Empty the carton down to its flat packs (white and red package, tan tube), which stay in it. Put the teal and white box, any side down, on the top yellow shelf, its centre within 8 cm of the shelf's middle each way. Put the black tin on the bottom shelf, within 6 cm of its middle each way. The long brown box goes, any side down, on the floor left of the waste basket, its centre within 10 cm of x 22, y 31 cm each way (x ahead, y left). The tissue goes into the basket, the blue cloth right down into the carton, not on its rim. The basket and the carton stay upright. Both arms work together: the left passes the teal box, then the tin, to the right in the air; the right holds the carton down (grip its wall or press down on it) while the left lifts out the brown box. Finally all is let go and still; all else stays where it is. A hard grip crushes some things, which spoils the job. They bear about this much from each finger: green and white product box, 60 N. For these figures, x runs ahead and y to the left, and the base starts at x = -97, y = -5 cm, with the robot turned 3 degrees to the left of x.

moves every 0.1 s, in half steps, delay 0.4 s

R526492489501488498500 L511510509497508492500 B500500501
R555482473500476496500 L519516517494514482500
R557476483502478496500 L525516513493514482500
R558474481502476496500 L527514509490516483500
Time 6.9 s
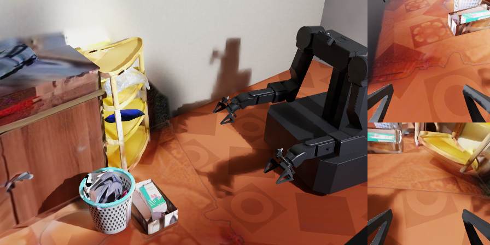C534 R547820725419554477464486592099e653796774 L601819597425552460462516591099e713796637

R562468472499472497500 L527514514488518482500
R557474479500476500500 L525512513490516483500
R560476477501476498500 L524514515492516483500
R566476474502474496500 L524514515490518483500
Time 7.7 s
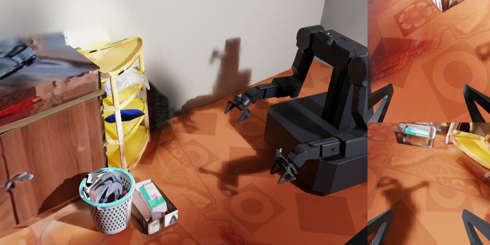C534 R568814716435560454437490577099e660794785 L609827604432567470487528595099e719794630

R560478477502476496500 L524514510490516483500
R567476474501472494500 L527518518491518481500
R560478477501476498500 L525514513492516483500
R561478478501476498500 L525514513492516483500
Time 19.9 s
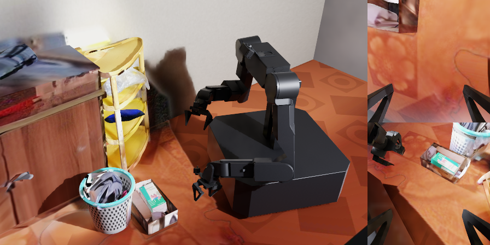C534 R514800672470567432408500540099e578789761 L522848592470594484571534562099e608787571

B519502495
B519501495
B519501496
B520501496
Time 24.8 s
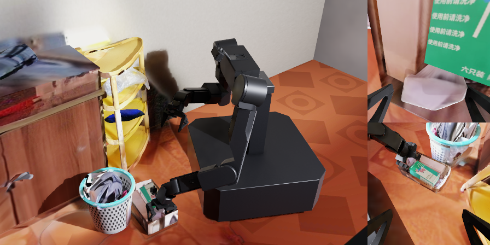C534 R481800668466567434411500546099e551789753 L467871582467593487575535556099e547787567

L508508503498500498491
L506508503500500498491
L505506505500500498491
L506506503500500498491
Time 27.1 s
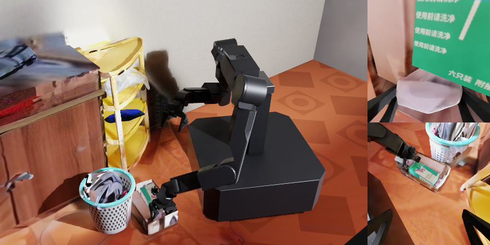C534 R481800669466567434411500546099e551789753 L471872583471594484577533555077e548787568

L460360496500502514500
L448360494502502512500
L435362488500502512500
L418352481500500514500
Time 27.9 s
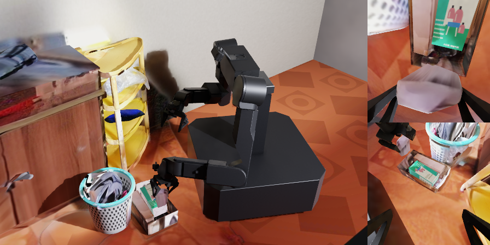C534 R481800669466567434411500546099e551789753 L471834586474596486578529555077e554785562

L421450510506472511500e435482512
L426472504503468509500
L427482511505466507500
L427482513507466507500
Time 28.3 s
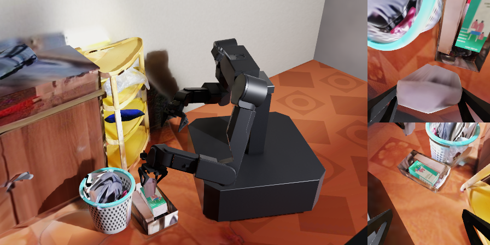C534 R481800669466567434411500546099e551789753 L458815582471594483572533561077e543782561

L420476504507464509500
L421476500507462509500
L429486503505466509500e438476533
L436494506505472507500e445476530
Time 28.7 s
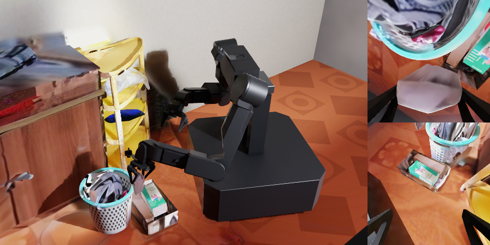C534 R481800669466567434411500546099e551789753 L447812583472593478556535575077e533781566

L453514501501482504500
L464530508503486505500
L481538503502492502500
L488530502
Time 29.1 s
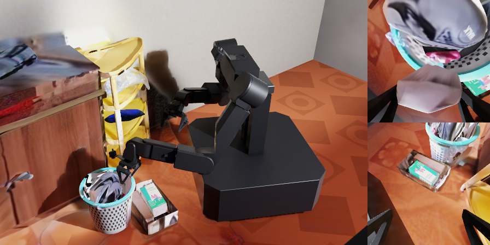C534 R481800669466567434411500546099e551789753 L433811583474593473530534589077e522779574

L488520500
L489508504
L491504509
L489504508
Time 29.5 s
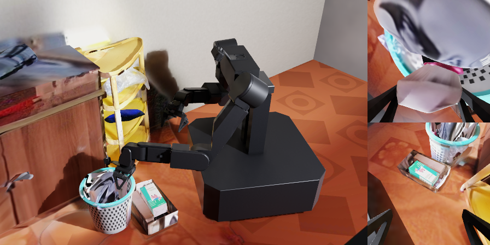C534 R481800669466567434411500546099e551789753 L428820583476593471520534592077e517777579

L489504508
L491508509
L493510509
L493510507
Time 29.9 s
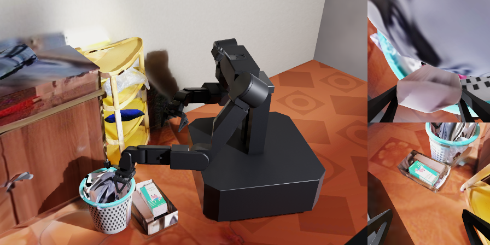C534 R481800669466567434411500546099e551789753 L428824582477593470519534592077e517778579

L493512507
L495506507
L496504510502502498514
L496502510502502498514
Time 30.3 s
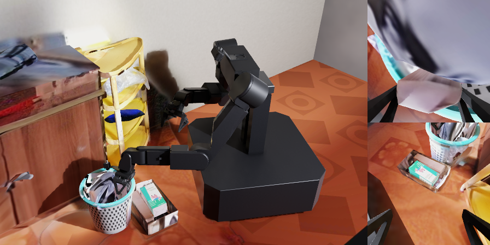C534 R481800669466567434411500546099e551789753 L427826582475592470519535592076e517777580

L497500508502502500508
L495496507
L493494507
L495494507
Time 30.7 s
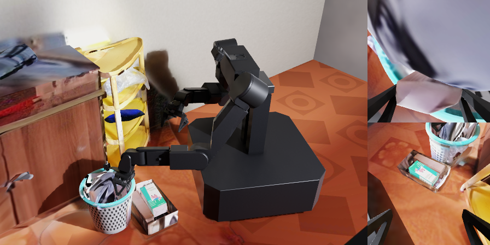C534 R481800669466567434411500546099e551789753 L427827582475592470519535592085e516777580

L493492505
L493492503
L494492501
L496494501
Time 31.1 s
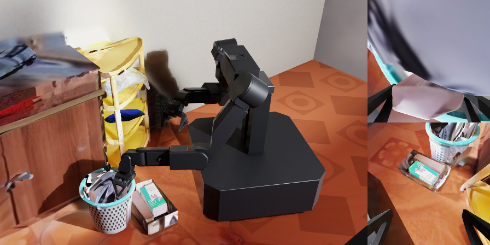C534 R481800669466567434411500546099e551789753 L427828582476592470520534592089e516777580

L498496502
L498496502
L498496500
L498496502
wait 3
L500462500
L502426500
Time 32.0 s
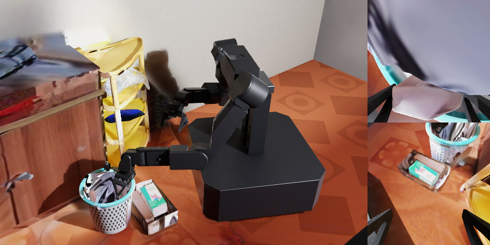C534 R481800669466567434411500546099e551789753 L427828583475593471520534592089e516777580

L510416502
L527430498
L551462498
L571492499
L569506501
L536496490
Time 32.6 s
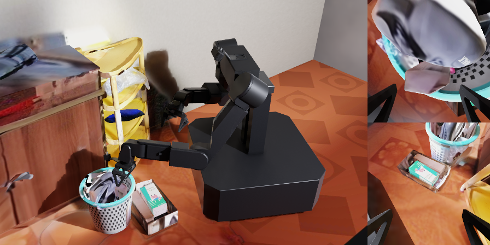C534 R481800669466567434411500546099e551789753 L428815587476593472522533592089e518778580

L538502490
L530492491
L551504500498500498500
R506500501 L533490493
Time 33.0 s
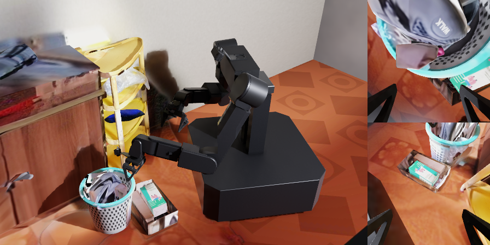C534 R481800668466567434411500546099e551789753 L439814591475593473522533592089e527784581

R508502499e508478501 L540498527512494500500e542510553
R506502499e508480499 L544508527511504498500e545496499
R510506502503500494500e508482499 L561512500497520493500e556496479
R510498502 L549522498505520493500
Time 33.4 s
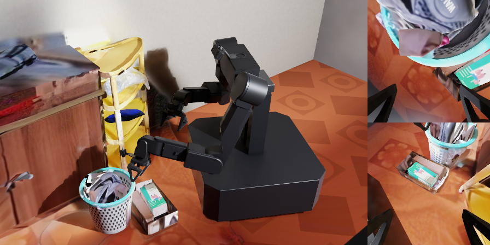C534 R480799668465566434411499546099e551787753 L444813589474591467524539589089e533787583

R508502499 L529526497505526493500
R508506499 L518534489504528490500
R510508500 L518540489506530489500
R508508499 L519548493506530487500
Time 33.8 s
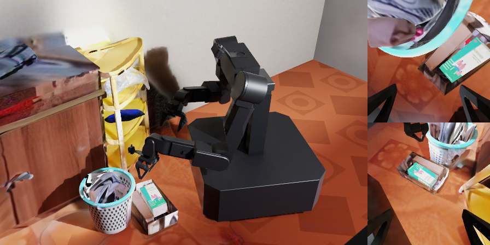C534 R480799668465566433411499546099e552785753 L453816598475594478530530591089e541791592

R508508499 L520548491504530486500
R506508499 L519550493504532485500
R504506501 L515546492504530486500
L512542490504530488500
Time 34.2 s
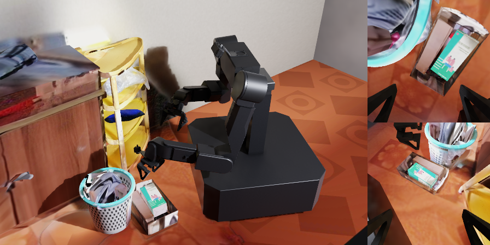C534 R480798668465566433411499546099e552784753 L456821602474596492551521583089e544790587

L514544490504530488500
L512554486504526488500
L513562484504522488500e471472463
L512574476498512489500
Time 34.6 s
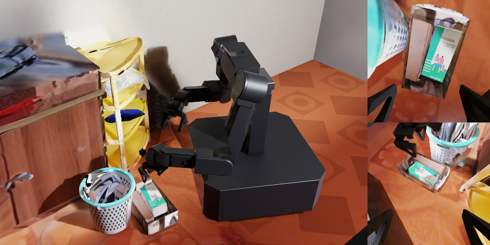C534 R481799668466567434411499546099e552784753 L460830607481598507574510566089e543788581

L511580467493506491500
L512570474495504491500
L509558471493500493500
L505548470495498495500
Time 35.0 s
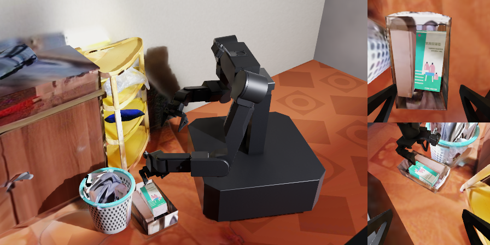C534 R481800669466567434411500546099e552784753 L462840611487598518586502550089e539784577

L504540474495498495500
L504534476495498495500
L503528478
L503522482
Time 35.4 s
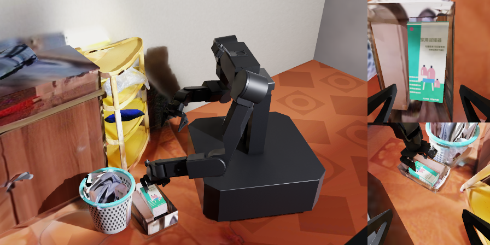C534 R481800669466567434411500546099e552784753 L463852611490598518588500547089e535782576

L503518484
L500516488
L500516490
L499518492
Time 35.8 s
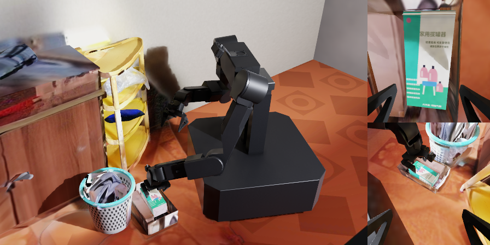C534 R481800669466567434411500546099e552784753 L463858609491598517588500548089e533781576

L501512492
L502506490
L499502492
L499502492
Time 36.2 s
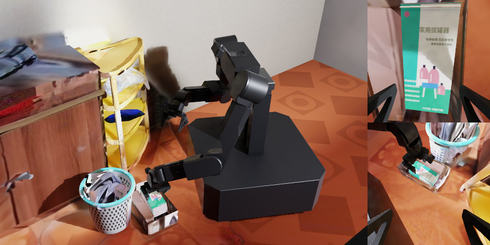C534 R481800669466567434411500546099e552784753 L463861608491598517588500548089e531781576

L499500492
L499500492
L497500493
L499500494
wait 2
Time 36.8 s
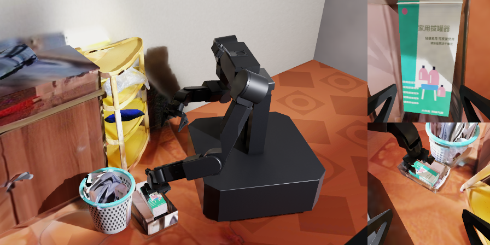C534 R481800669466567434411500546099e552784753 L464862608492598516588500548089e531781576

hold
L505510497500504500500
L509522495500506500500
L509518491
L505516493
L499516496
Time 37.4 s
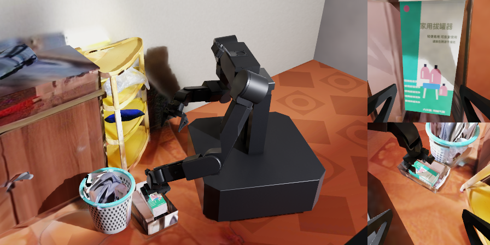C534 R481800669466567434411500546099e552784753 L463863607491598516588500548089e530780576

L500516498
L502510502
L502510502
L500510502
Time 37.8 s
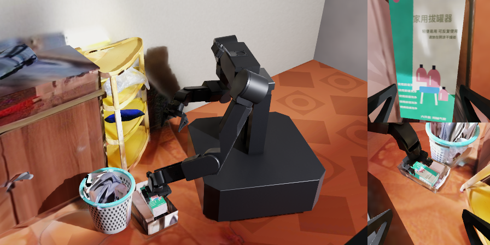C534 R481800669466567434411500546099e552784753 L464867606492598516589500546089e529780576

L500512502
L500512502
L502508500
L500502500498500500490
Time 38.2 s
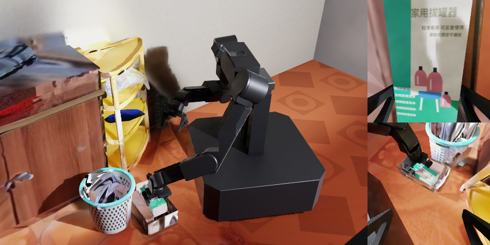C534 R481800669466567434411500546099e552784753 L465869606492598516589500546089e527779577

L498500500500500500490
L500498502500500500481
L500498502500500500481
L499498504500500500481
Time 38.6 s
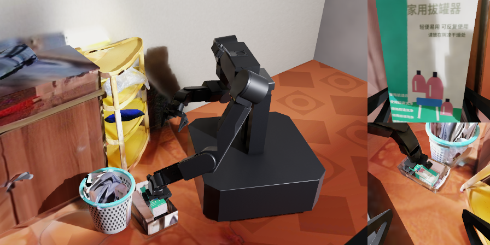C534 R481800669466567434411500546099e552784753 L465871606492598515589500546087e525778578

L500498502500500500481
L499498504502500500490
L499498504500500500490
L500498502500500500490
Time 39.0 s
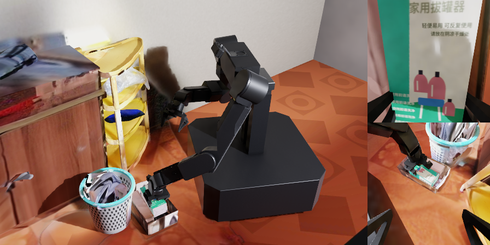C534 R481800669466567434411500546099e552784753 L464872606492599515589500546072e525778578

hold
hold
hold
R502496490495502491500 L500474500
